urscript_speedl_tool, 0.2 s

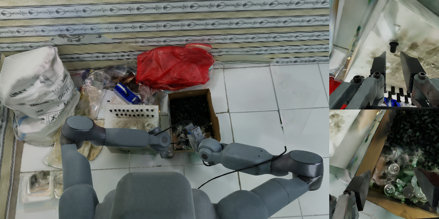R 115 1351 337, -25 86 44, 87 0 49, 60. L -68 1417 348, -17 94 31, -88 0 -47, 19. Camera 1552, 0 94 33, 100 0 0

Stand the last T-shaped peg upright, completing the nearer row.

speedl(in_tool([0.000, 0.000, 0.000, 0.00, 0.00, 0.00]), a=5) # right
rq_move(104) # right
speedl(in_tool([0.003, 0.006, 0.066, 0.02, 0.00, 0.05]), a=5) # left
rq_move(210) # left
